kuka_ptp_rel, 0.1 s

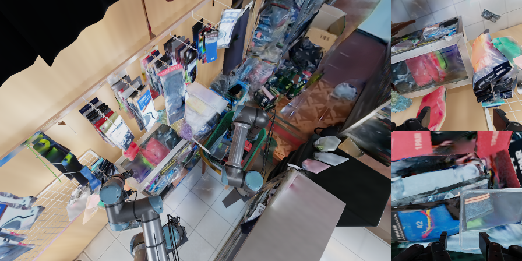R joints 45 -19 101 -165 -83 -64, 493 -563 -345, 1 16 -99, -33 93 15, 50. L joints 73 -126 112 -104 -83 -15, 376 364 426, 48 -2 -88, 1 100 -1, 88. Camera -45 150 1501, 37 -22 -90, -52 -86 0

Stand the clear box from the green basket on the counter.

R: PTP_REL {A1 0.05, A2 1.84, A3 -1.15, A4 -0.77, A5 0.21, A6 0.03}
R: GRIP(39.8)
